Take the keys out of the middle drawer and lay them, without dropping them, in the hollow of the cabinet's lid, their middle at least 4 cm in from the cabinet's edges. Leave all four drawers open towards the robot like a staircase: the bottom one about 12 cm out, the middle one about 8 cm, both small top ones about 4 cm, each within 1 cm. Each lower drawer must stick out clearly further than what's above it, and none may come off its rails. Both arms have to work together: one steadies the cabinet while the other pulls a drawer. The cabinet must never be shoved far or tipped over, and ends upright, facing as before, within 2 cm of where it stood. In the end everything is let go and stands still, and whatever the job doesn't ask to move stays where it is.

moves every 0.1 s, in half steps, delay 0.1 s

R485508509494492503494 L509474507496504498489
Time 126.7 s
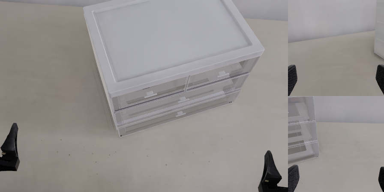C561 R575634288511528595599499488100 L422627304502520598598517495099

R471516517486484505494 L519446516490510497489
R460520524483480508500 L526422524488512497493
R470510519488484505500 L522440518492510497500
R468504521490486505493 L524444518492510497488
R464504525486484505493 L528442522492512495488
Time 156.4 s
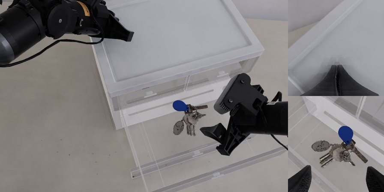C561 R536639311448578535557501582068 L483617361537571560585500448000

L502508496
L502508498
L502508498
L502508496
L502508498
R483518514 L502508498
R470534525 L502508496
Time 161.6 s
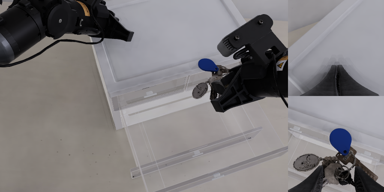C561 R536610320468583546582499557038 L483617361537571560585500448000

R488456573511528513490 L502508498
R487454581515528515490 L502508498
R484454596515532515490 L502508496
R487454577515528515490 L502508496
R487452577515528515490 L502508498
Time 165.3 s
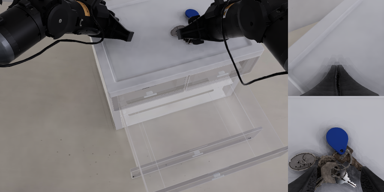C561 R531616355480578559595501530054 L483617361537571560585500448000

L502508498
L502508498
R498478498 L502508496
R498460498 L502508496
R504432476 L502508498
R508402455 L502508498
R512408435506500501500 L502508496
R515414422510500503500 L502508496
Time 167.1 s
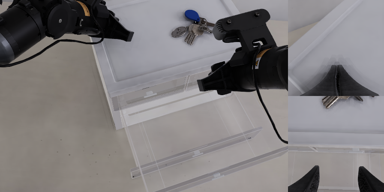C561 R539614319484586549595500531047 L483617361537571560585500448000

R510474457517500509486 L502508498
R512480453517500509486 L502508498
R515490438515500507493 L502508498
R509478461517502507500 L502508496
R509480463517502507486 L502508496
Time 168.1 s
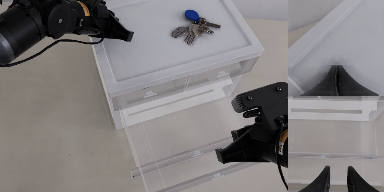C561 R545623295484586548595500531014 L483617361537571560585500448000

R517500438513500507494 L502508498
R512492459511502507500 L502508498
R511500465511504507493 L502508498
R509512463513502509493 L502508496
R510526455513502509500 L502508498
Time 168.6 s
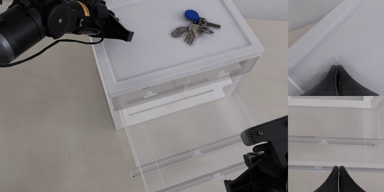C561 R548630283485586549595499532000 L483617361537571560585500448000

R508536471511504509500 L502508498
R503534492511506511500 L502508498
R496530504511504511500 L502508496
R487518509513500515500 L502508498
R481506514514500517500 L502508498
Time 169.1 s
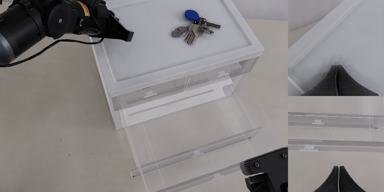C561 R552643277488587549595496531000 L483617361537571560585500448000

R478496520514500517500 L502508498
R476488526513500515500 L502508498
R476484528511498515500 L502508498
R478484528511500513500 L502508498
R478484526511498511500 L502508498
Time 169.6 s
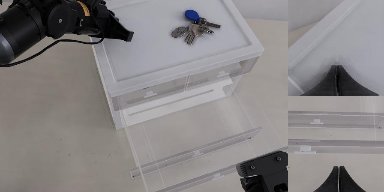C561 R552647279487585550595497530000 L483617361537571560585500448000

R476486524509498511500 L502508498
R478484526509498511500 L502508498
R480478524511498511500 L502508498
R479476518511498513500 L502508498
R479474516509500513500 L502508498
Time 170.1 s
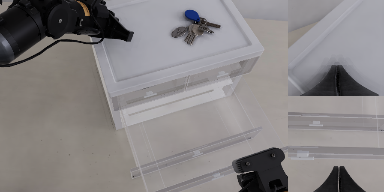C561 R551649281486585550595497531000 L483617361537571560585500448000

R481472516509500511500 L502508498
R481472516509500511500 L502508498
R481470516509500511500 L502508496
R483472514509500511500 L502508496
R487476511507500509500 L502508498
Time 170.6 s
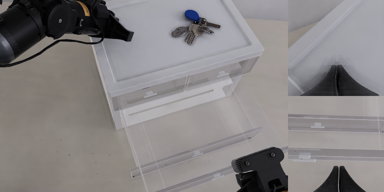C561 R550648282484584552595499531000 L483617361537571560585500448000

R493484507505500506500 L502508498
R496492504 L502508496
R498496502 L502508496
L502508498
L502508498
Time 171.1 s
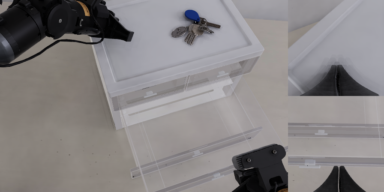C561 R549646283482583553595501531000 L483617361537571560585500448000

L502508496
L502508498
R497500510 L502508498
R494500521 L502508498
R482502548 L502508498
R474504567 L502508496
R477502558 L502508498
R474500565 L502510498
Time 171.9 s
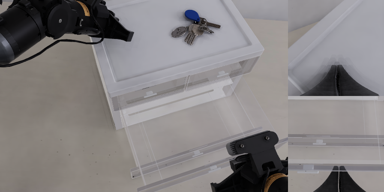C561 R546646291483583553595500530000 L483617361537571560585500448000

R472500567 L502508498
R473500563 L502508498
R477500556 L502508496
R480502550 L502508498
R482502544 L502510498
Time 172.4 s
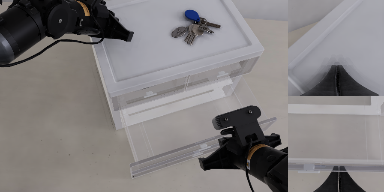C561 R542647302483584552595500531000 L483617361537571560585500448000

R483502538 L502508496
R487502531 L502508496
R488502525 L502508498
R490502523 L502508498
R490502523 L502508498
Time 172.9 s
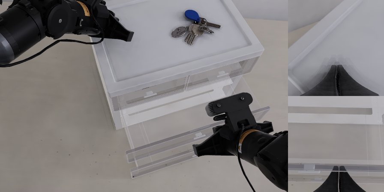C561 R540647307483584552595500531000 L483617361537571560585500448000

R490502523 L502508498
R490502521 L502508498
R491502515 L502508498
R495502510 L502508498
R495502506 L502508498
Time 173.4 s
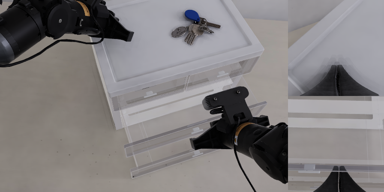C561 R539647310483584552595500531000 L483617361537571560585500448000

R497502506 L502508498
R497502506 L502508496
R497504506 L502508498
R496502504 L502508498
L502508498
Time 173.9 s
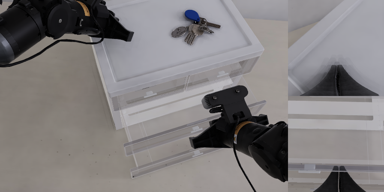C561 R539647311483584552595500531000 L483617361537571560585500448000

L502508498
L502508496
L502508498
L502508498
L502508496
R508482475502500502514 L502508498
R516464452504500502510 L502508498
R517426462500502500518 L502508498
R516406477492502497511 L502508496
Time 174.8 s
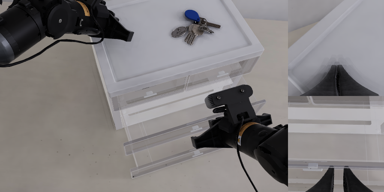C561 R540640309481581556595501531015 L483617361537571560585500448000

R516422517496502500519 L502508498
R514446545506498503513 L502508498
R515472557512496505507 L502508498
R510490543508496503500 L502508498
R509498539508498501513 L502508498
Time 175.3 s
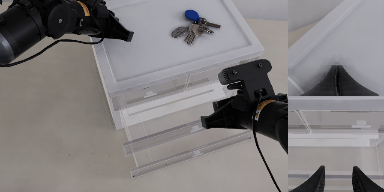C561 R541628317479578559595503531033 L483617361537571560585500448000

R513502537508498501513 L502508498
R515504537508498499507 L502508496
R513504531506498499500 L502508498
R508502523 L502508498
R508502519502500500500 L502508496
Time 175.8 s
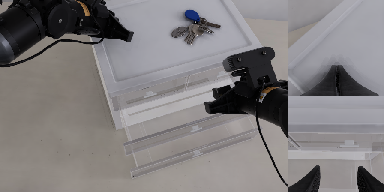C561 R543628324478575563595502531045 L483617361537571560585500448000

R507504515502500500500 L502508496
R507504513504500500500 L502508498
R507504513 L502508498
R507504513 L502508496
R505506508 L502508498
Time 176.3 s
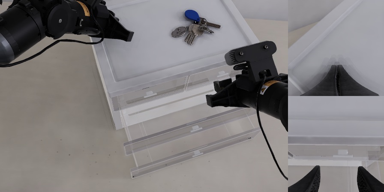C561 R544628328477573565595502531045 L483617361537571560585500448000

R502504502 L502508498
R502504498 L502508496
R502504496 L502508498
R502504496 L502508498
R502504496 L502508496
R502504496 L502508496
R502504496 L502508498
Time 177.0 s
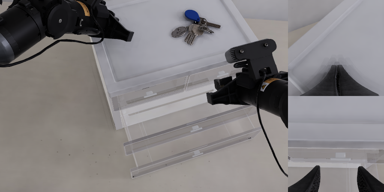C561 R545628329477573565595502531045 L483617361537571560585500448000

R500504496 L502508498
R500504496 L502508496
R500504496 L502508498
R500504496 L502508498
R500502496 L502508496
R498512504 L502508498
R499518512 L502508498
R497520516 L502508498
R499516516 L502508498
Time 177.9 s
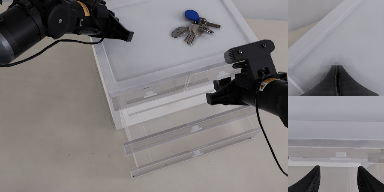C561 R544631330477574563595502532045 L483617361537571560585500448000

R500510518 L502508498
R498506520 L502508498
R497504516 L502508498
R498502518 L502508496
R496498520506500499500 L502508496
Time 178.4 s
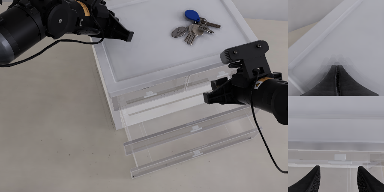C561 R544633331478575563595502531045 L483617361537571560585500448000

R496496520506500499500 L502508498
R495492516506500499460 L502508498
R497490512506500499460 L502508496
R497490510506500501469 L502508498
R497490510506500499473 L502508498
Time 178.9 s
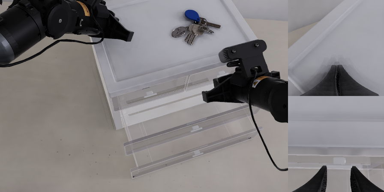C561 R544634333478575563595502531028 L483617361537571560585500448000

R497490510506500499473 L502508498
R499490510506500499473 L502508498
R499490510 L502508496
R499492508 L502508498
R501492506 L502508498
R501492506 L502508498
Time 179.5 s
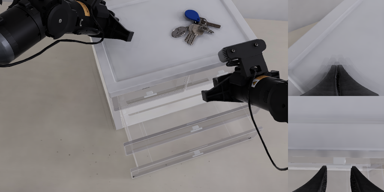C561 R544634333478574563595502531028 L483617361537571560585500448000

R501492506 L502508498
R500492504 L502508498
R500494504 L502508498
R500494504 L502508498
R500494504 L502508498
R500494504 L502508498
R500494504 L502508496
R500494504 L502508496
R500494504 L502508498
R500496504 L502508498
R500496502 L502508496
R498496502 L502508496
R500496502 L502508498
R500496502 L502508498
L502508496
L502508496
L502508496
L502508496
L502508496
R503498490 L502508496
R506498479 L502508496
R511498467 L502508496
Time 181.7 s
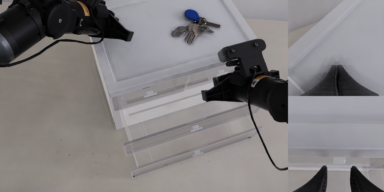C561 R544634333478574564595501531028 L483617361537571560585500448000

R512498459 L502508496
R512498459 L502508496
R507498469 L502508496
R508498473 L502508496
R508498473 L502508496
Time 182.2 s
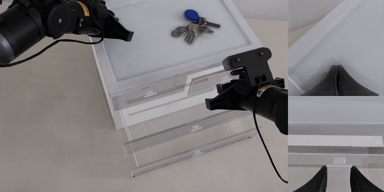C561 R545634329478573564595501531028 L483617361537571560585500448000

R508498471 L502508496
R507496469 L502508496
R507496469 L502508496
R508496473 L502508496
R504496480 L502508496
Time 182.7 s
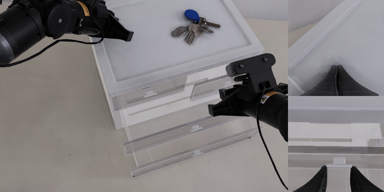C561 R547634325478573565595501531028 L483617361537571560585500448000

R503496484 L502508496
R503496486 L502508496
R503496488 L502508496
R503496488 L504508496
R501496490 L502508496
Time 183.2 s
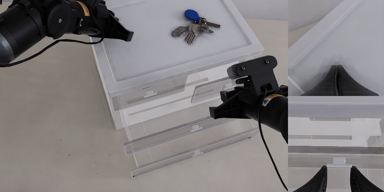C561 R547634324478574564595501531028 L483617361537571560585500448000

R499496494 L502508496
L504508496
R494504499498498502487 L504508496
R493522493492498501500 L506508495
R497538486484500499500 L506508495
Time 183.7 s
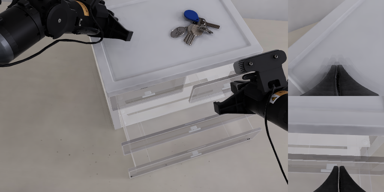C561 R548628326478568570595499531000 L483617361537571560586500448000

R500500500500500500500 L506508495
R500500500 L506508495
L506508495
L506508495
L506508495
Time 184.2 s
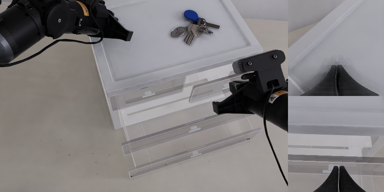C561 R547628326477568569595500531000 L483617361537571560586500448000

L506508495
R510492473 L506508495
R520484448 L506508495
R489492441492494501514 L506508495
R453508446484490501509 L506508495
R451516462482492502505 L506508495
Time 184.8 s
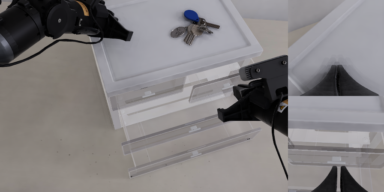C561 R545625319475568569594501534010 L483617361537571560586500448000

R445514467484492499506 L506508495
R437508469486492499507 L506508495
R446506477490494499505 L506508495
R444510477490496497509 L506508495
R437514473488496495508 L506508495
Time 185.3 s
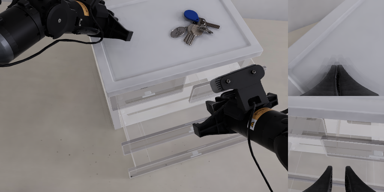C561 R533626313470572563591503540019 L483617361537571560586500448000

R448514478490496495500 L506508495
R446512479492498495508 L506508495
R440514477493498493508 L506508495
R448512480495500494505 L506508495
R450510498497506494509 L506508495
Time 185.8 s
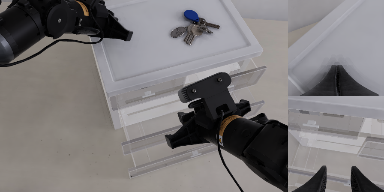C561 R519627307468575558589504545030 L483617361537571560586500448000

R451510510499510494508 L506508495
R451510516499512494505 L506508495
R471508513499508494500 L506508495
R484506519502512496508 L506508495
R488506525504514496508 L506508495
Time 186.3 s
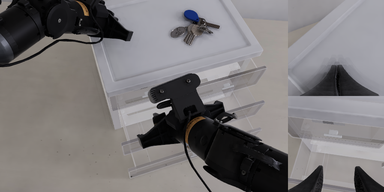C561 R510628309471575560591502542041 L483617361537571560586500448000

R488506527504516496505 L506508495
R490506527504514496500 L506508495
R494506523502512496500 L506508495
R496506520502510496500 L506508495
R498506520502510496500 L506508495
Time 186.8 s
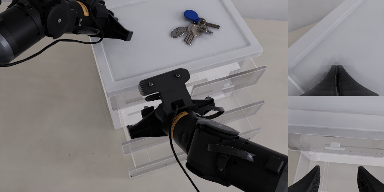C561 R506628313475573564593501536046 L483617361537571560586500448000

R498506520502510496500 L506508495
R500504518502510496500 L506508495
R503504512502508496500 L506508495
R505504508500506496500 L506508495
R507506507499506494500 L506508495
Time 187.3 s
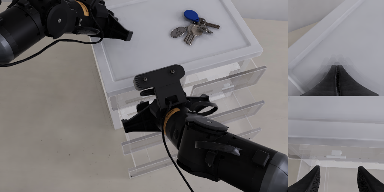C561 R505628315476572565594502533046 L483617361537571560586500448000

R509506507499504494500 L506508495
R508508505499504494500 L506508495
R508506505499504494500 L506508495
R508506503 L506508495
R504502504 L506508495
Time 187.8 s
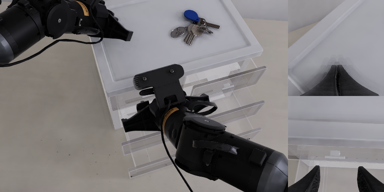C561 R505629316479573565595500532046 L483617361537571560586500448000

L506508495
L506508495
L506508495
L506508495
L506508495
R492508505 L506508495
R487514509 L506508495
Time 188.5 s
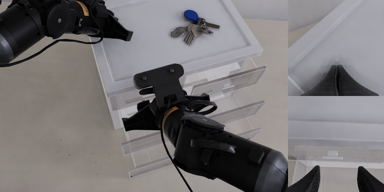C561 R505629316480573565595499531046 L483617361537571560586500448000

R483516510 L506508495
R483512508500500502500 L506508495
R483508510 L506508495
R485506511 L506508495
R487502509 L506508495
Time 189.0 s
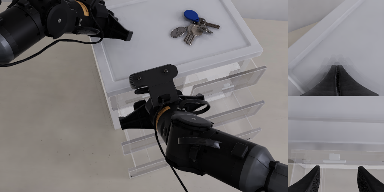C561 R504632318482573565596498530046 L483617361537571560586500448000

R487502511 L506508495
R489504515 L506508495
R491502513 L506508495
R495500508502498504460 L506508495
R495498506502498504460 L506508495
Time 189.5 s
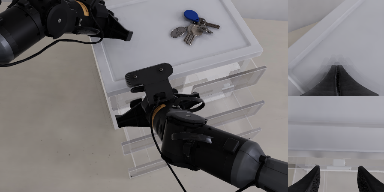C561 R502633320481573565595498530033 L483617361537571560586500448000

R496498504500500504468 L506508495
R496498504500500504473 L506508495
R496498504500498504473 L506508495
R496498502500500504473 L506508495
R498498502 L506508495
L506508495
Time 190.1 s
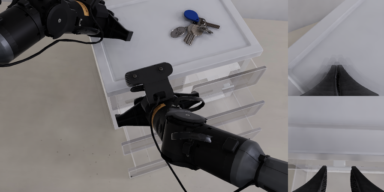C561 R502633320481573565595498530028 L483617361537571560586500448000

L506508495
L506508495
L506508495
L506508495
L506508495
L506508495
L506508495
L506508495
L506508495
L506508495
L506508495
R501498490 L506508495
R504498480 L506508495
R509498469 L506508495
R513500461 L506508495
R515500461 L506508495
R514498471 L506508495
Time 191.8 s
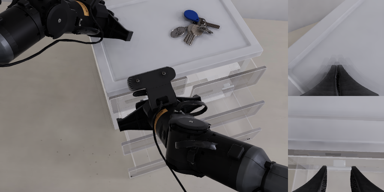C561 R503633317479572566595499531028 L483617361537571560586500448000

R512498473 L506508495
R512498473 L506508495
R514498471 L506508495
R513498469 L506508495
R513498469 L506508495
